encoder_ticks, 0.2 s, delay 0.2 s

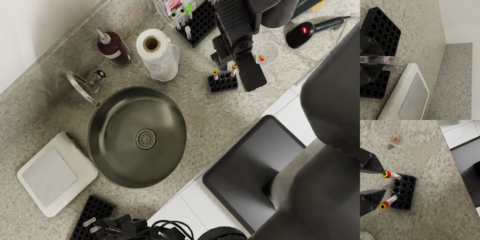R joints -69 -42 95 -124 29 15 87, 309 -78 135, 3 -6 -100, 36 93 -4, 27. L joints 45 16 12 -102 36 -19 30, 228 544 58, 65 66 -36, 71 -70 0, 12. Camera 139 145 873, 20 -1 -98, -67 -73 -13
1262,1574,3124,638,2377,2223,3033,27,2563,2233,2183,884,2459,1833,2395,12

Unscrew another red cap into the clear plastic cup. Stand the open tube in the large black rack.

1240,1650,3153,662,2380,2333,3050,28,2583,2249,2160,874,2463,1808,2419,30
